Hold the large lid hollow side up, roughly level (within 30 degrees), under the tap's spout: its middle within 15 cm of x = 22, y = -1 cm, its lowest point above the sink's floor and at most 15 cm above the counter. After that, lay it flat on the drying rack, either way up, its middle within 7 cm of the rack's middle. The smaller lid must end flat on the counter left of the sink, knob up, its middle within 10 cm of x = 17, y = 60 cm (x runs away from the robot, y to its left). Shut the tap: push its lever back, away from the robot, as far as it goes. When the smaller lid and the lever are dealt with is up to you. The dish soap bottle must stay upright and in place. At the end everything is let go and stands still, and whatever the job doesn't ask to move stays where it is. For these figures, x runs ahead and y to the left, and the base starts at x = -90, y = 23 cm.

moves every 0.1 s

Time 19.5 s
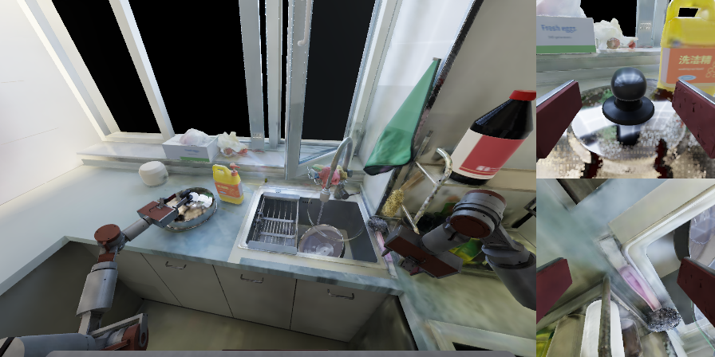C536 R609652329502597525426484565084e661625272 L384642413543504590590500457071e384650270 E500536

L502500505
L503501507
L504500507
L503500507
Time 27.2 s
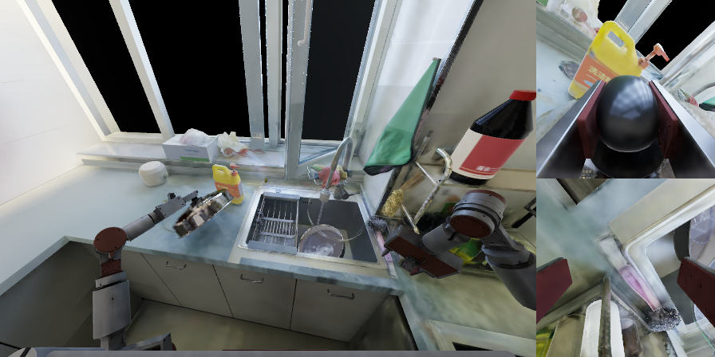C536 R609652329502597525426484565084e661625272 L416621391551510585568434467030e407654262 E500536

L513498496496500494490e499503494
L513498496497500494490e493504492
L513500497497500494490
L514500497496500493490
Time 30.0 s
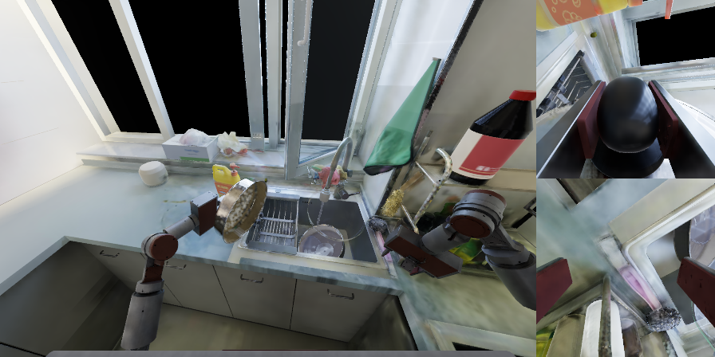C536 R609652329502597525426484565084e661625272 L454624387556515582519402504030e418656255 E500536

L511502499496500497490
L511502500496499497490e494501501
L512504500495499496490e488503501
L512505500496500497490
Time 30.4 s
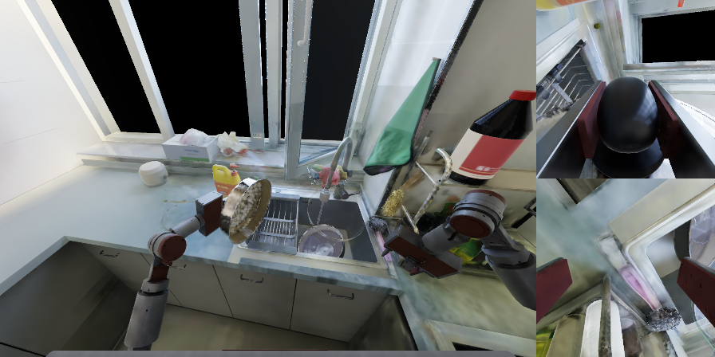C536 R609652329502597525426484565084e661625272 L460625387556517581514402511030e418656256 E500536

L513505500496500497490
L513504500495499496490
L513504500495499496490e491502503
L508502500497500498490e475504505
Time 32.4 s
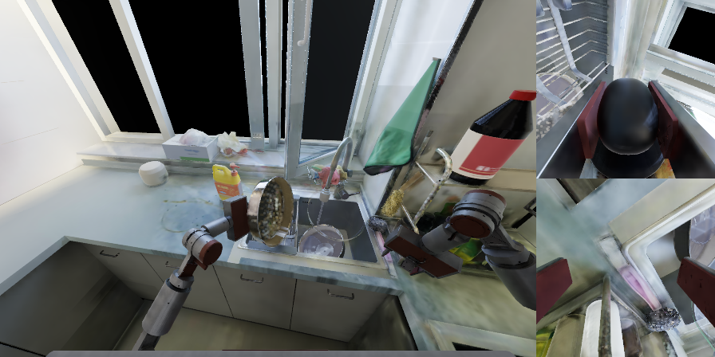C536 R609652329502597525426484565084e661625272 L485636385557533575493410544030e414654264 E500536

L512506498495499498490
L512505499495499498490
L513504499495499497490e494498509
L513504498495499497490e487498512
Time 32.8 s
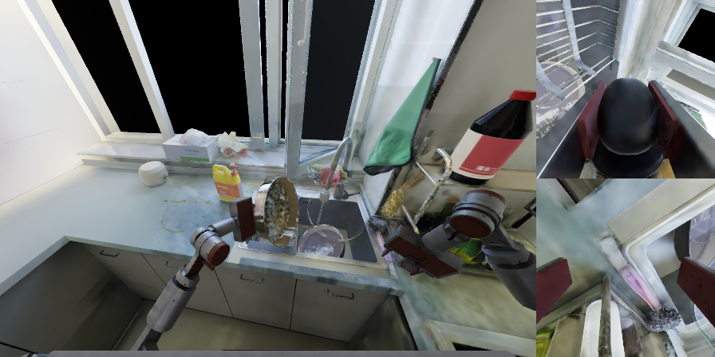C536 R609652329502597525426484565084e661625272 L490638384557536573489415551030e414653267 E500536

L508503499
L509503499497500498490
L512504498495499497490e495498508
L513505498495499497490e492497511
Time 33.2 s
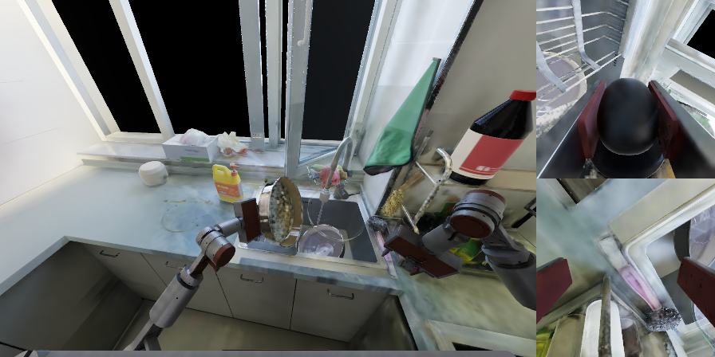C536 R609652329502597525426484565084e661625272 L495640383558539572486418556030e413653270 E500536

L512505498496500498490
L512504498496499497490
L513505498495499496490e497497508
L510503499496500497490e489496513
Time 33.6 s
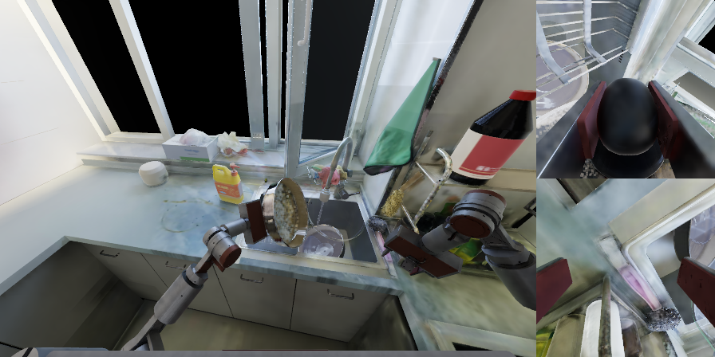C536 R609652329502597525426484565084e661625272 L500643382559542569482423561030e413652272 E500536

L509503499497500499490
L512504498496499497490
L513504498496499496490e497496509
L513504498495499497490e493495513
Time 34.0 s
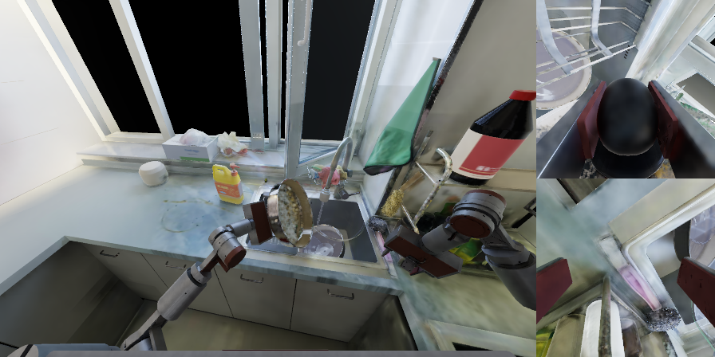C536 R609652329502597525426484565084e661625272 L505645381560544567478428566030e413650275 E500536

L511504498496500498490
L513503498496500497490
L510502498496499497490
L510502498496499497490e494496510
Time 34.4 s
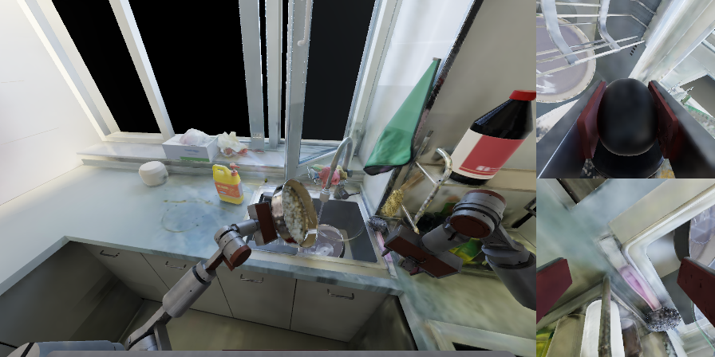C536 R609652329502597525426484565084e661625272 L510646380561545565475433570030e415649277 E500536

L512503498496500497490e492495512
L511504498496500497490
L513503497495500496490
L514503497496500496490
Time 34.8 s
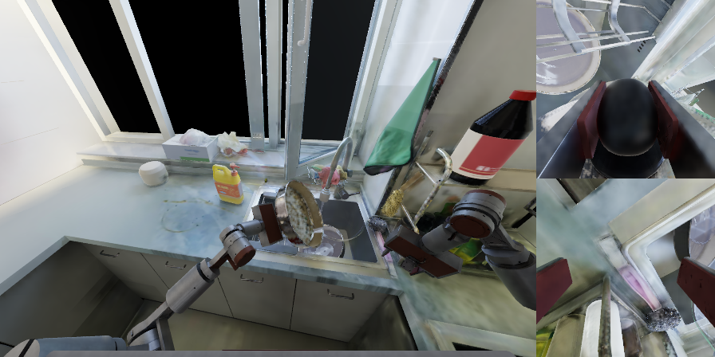C536 R609652329502597525426484565084e661625272 L515648379563547562472439574030e415648279 E500536

L513503497496499496490
L509502498497500498490e503498503
L509502498497500497490e501498504
L512501497496500496490
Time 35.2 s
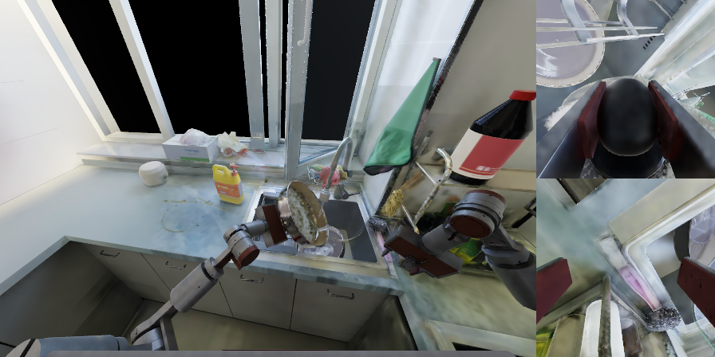C536 R609652329502597525426484565084e661625272 L519649378565547560469445577030e418647279 E500536

L514501496495500496490
L514501497495500496490
L514501497496500496490
L513501497496500495490
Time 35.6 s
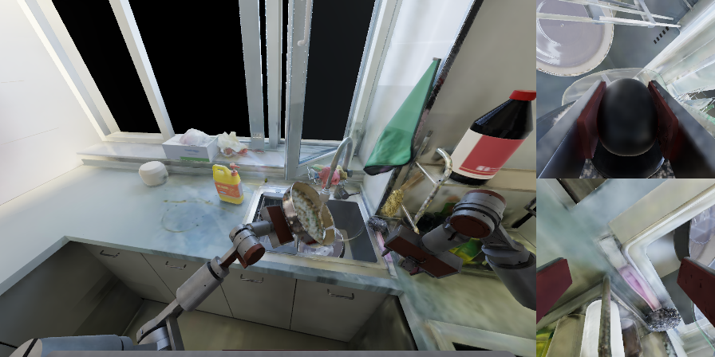C536 R609652329502597525426484565084e661625272 L525650377567548557466451580030e422646279 E500536

L513501496496500495490
L513501496496500496490
L514501496495501495490
L514500496495501495490
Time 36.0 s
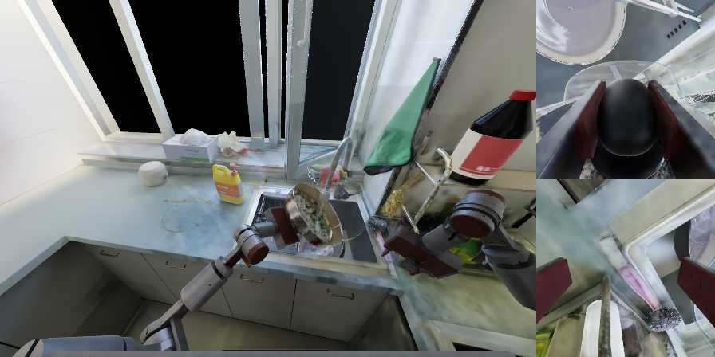C536 R609652329502597525426484565084e661625272 L531651375571547553464460584030e425646279 E500536

L514500497496500495490
L512500497497500496490
L512499497496501496490
L513499496496501495490
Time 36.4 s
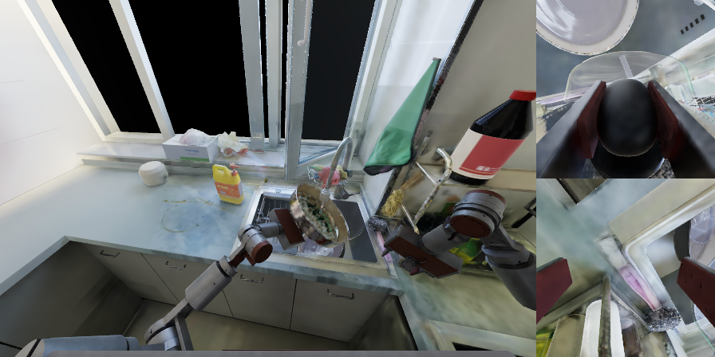C536 R609652329502597525426484565084e661625272 L536651373574545550462467587030e428645279 E500536

L513498496496500495490
L512499497496501495490
L512499497497501495490
L508499498498500497490
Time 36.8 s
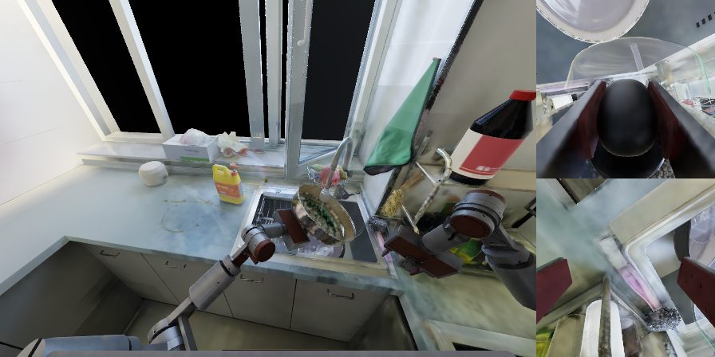C536 R609652329502597525426484565084e661625272 L541651372578542547461474588030e430644279 E500536

L508499498498500497490
L508499498497501497490
L508499497497501497490
L507498498498500497490
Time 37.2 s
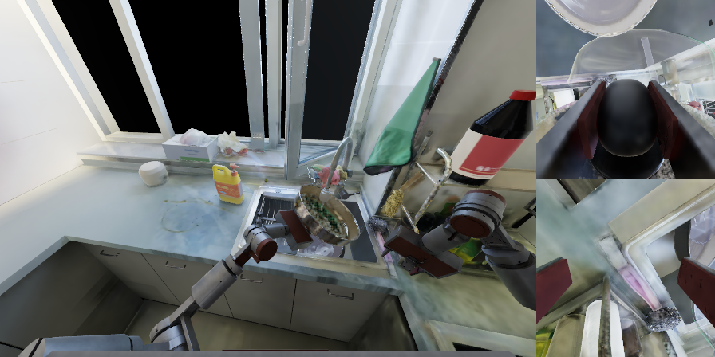C536 R609652329502597525426484565084e661625272 L545650371580541544461480590030e432644279 E500536

L506498498498500497490
L506499499499501497490
L505499499499501498490
L504499499499500498490
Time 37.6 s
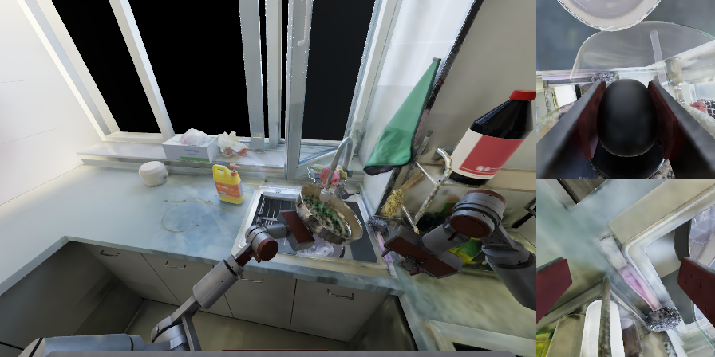C536 R609652329502597525426484565084e661625272 L547650370582539543461483590030e432643279 E500536

L503499499
L503499499499500499490
L504499499
L503499499499500498490
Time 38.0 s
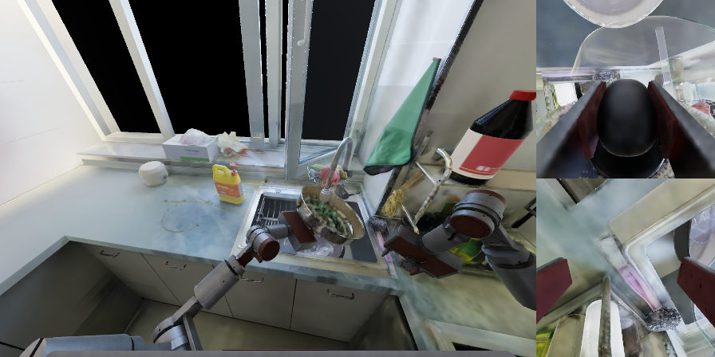C536 R609652329502597525426484565084e661625272 L549650369582538542460485591030e433643279 E500536

L503499499e497499504
L503499500499501499490e497499504
L502499500
L502498499499500499490
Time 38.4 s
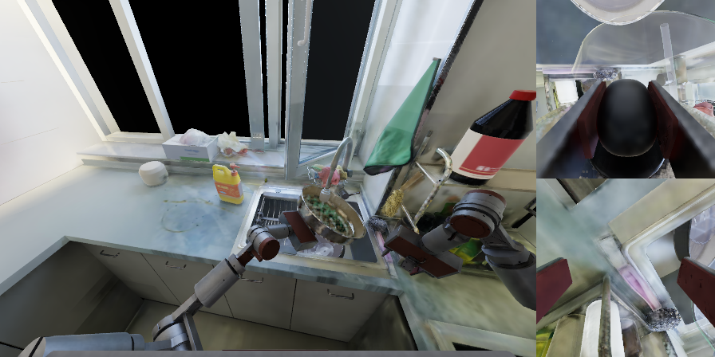C536 R609652329502597525426484565084e661625272 L550650369583537541461487591030e433643280 E500536

L502499499
L503500499500500498490
L503499500
hold
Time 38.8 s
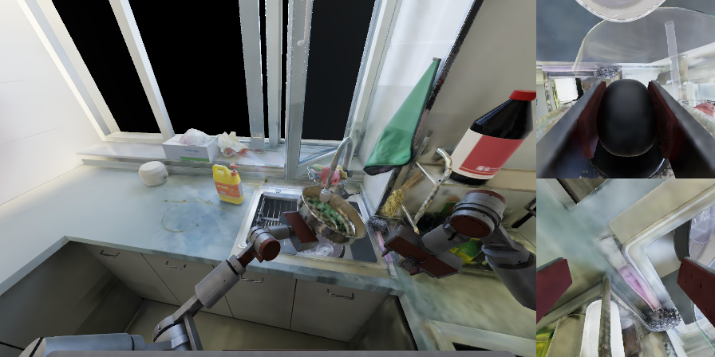C536 R609652329502597525426484565084e661625272 L551650369584536541461488591030e433643279 E500536

L502499499499500499490
L502500499
L502499500499501499490
L502499500e497499504
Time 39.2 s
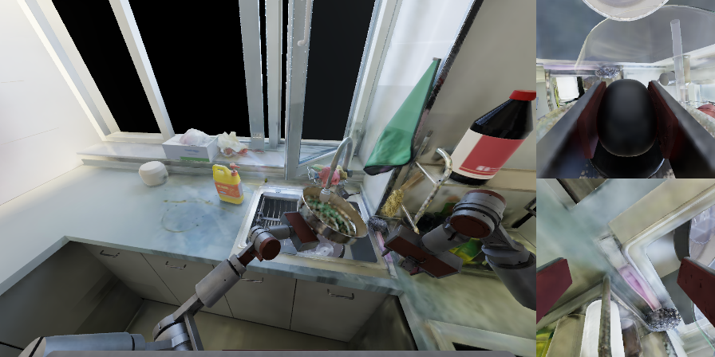C536 R609652329502597525426484565084e661625272 L552650369585536540461490592030e433642280 E500536

L502499500
hold
hold
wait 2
L497499501501499501490
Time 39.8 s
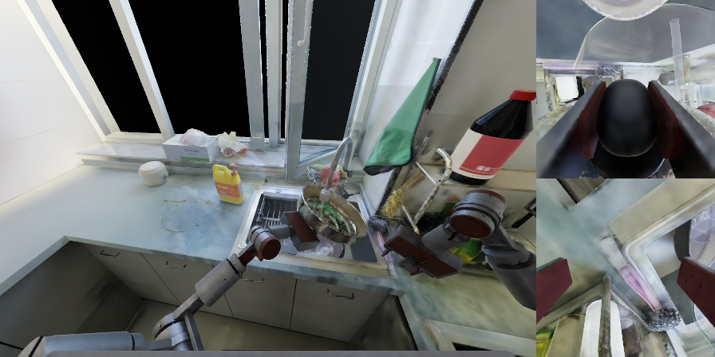C536 R609652329502597525426484565084e661625272 L552650369585536540461490592030e433642280 E500536

L493500502502499502490
L490501503503499504490
L487503504504499505490
L486502504504499505490
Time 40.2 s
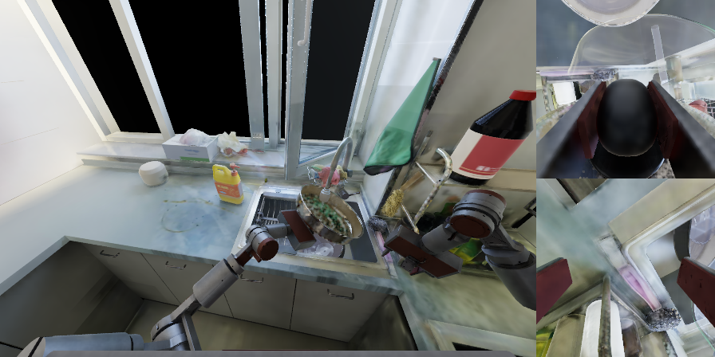C536 R609652329502597525426484565084e661625272 L547650370582538543460483590030e432643280 E500536

L490502503502499504490
L491501503503499504490
L488501503504499505490
L486501504504499505490
